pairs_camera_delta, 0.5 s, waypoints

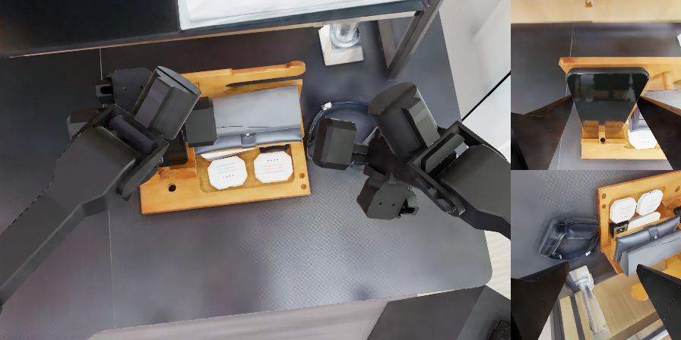R 140 -42 851, -36 -22 90, -91 -11 -39, 84. L -150 -79 851, -8 -37 93, 99 -11 4, 75. Camera 961, 0 -25 -97

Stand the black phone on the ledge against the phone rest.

R: position x=+0 y=+0 z=+0 rotation rx=+0.0 ry=+0.0 rz=+0.0 grip=+1 | L: position x=+0 y=+1 z=+2 rotation rx=+0.1 ry=-0.4 rz=+0.1 grip=+11
